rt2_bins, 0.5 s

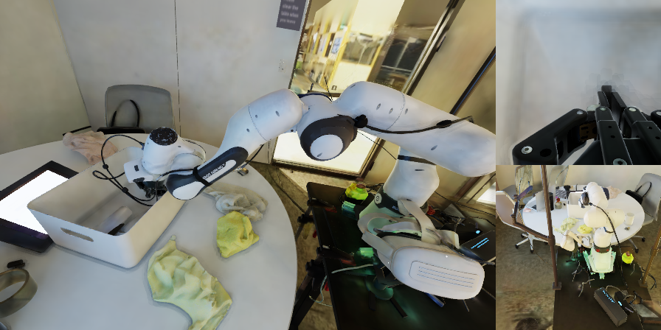R 850 2 36, 38 -24 -89, -92 -5 -38, 10. Camera 454 548 594, 5 -85 -53, -98 -15 14

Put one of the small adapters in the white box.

0 128 128 128 129 128 127 254
